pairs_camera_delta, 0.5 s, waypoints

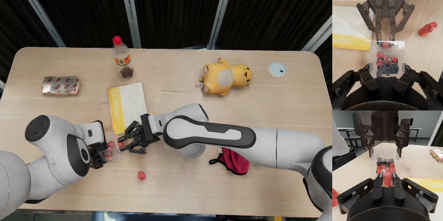R -164 127 885, -89 37 26, -27 -89 36, 24. L -235 144 854, 21 31 93, 28 89 -36, 80. Camera 904, -1 -38 -93

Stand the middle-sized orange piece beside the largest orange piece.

R: position x=+80 y=+1 z=-23 rotation rx=-0.5 ry=+0.1 rz=-0.8 grip=-24 | L: position x=+0 y=+0 z=+0 rotation rx=+0.0 ry=+0.0 rz=+0.0 grip=-40
